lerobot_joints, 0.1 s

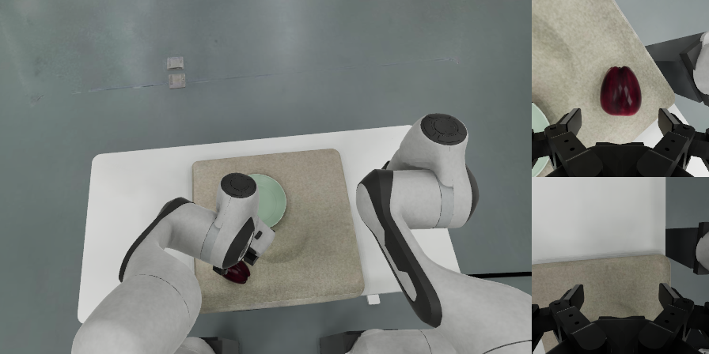R joints -1 -40 1 -155 1 113 45, 324 -249 306, -3 0 -100, -100 1 3, 85. L joints -18 -22 -10 -164 -4 128 56, 254 118 156, -21 12 -97, -79 57 24, 85. Camera 32 28 1155, 41 0 -91, -4 -100 -2
{"right_j1.pos": -0.9, "right_j2.pos": -40.3, "right_j3.pos": 0.6, "right_j4.pos": -154.6, "right_j5.pos": 0.8, "right_j6.pos": 112.7, "right_j7.pos": 44.9, "right_grip.pos": 100, "left_j1.pos": -18.1, "left_j2.pos": -22.2, "left_j3.pos": -10.2, "left_j4.pos": -163.8, "left_j5.pos": -4.2, "left_j6.pos": 128.1, "left_j7.pos": 56.3, "left_grip.pos": 100}

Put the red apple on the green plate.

{"right_j1.pos": -0.9, "right_j2.pos": -40.3, "right_j3.pos": 0.6, "right_j4.pos": -154.6, "right_j5.pos": 0.8, "right_j6.pos": 112.7, "right_j7.pos": 44.9, "right_grip.pos": 100, "left_j1.pos": -17.8, "left_j2.pos": -16.5, "left_j3.pos": -10.9, "left_j4.pos": -167.3, "left_j5.pos": -4.0, "left_j6.pos": 137.0, "left_j7.pos": 55.5, "left_grip.pos": 100}
